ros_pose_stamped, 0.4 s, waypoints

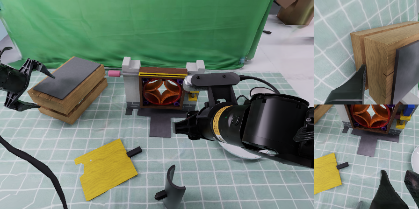R 268 -67 191, 62 14 -77, 18 -98 -4, 31. L 441 377 113, 50 -27 -82, 73 -38 57, 94. Camera 12 29 517, 69 -2 -73, 1 -100 3
right_pose: {position: {x: 0.2676, y: -0.0669, z: 0.1908}, orientation: {x: -0.937, y: -0.078, z: -0.336, w: 0.049}}
right_gripper: {position: 0.0314}
left_pose: {position: {x: 0.4407, y: 0.3766, z: 0.1127}, orientation: {x: 0.816, y: 0.494, z: 0.152, w: 0.259}}
left_gripper: {position: 0.0945}

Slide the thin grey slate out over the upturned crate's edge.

right_pose: {position: {x: 0.2603, y: -0.0667, z: 0.1725}, orientation: {x: -0.915, y: -0.148, z: -0.370, w: 0.055}}
right_gripper: {position: 0.0321}
left_pose: {position: {x: 0.4417, y: 0.3776, z: 0.1117}, orientation: {x: 0.814, y: 0.497, z: 0.153, w: 0.259}}
left_gripper: {position: 0.0950}
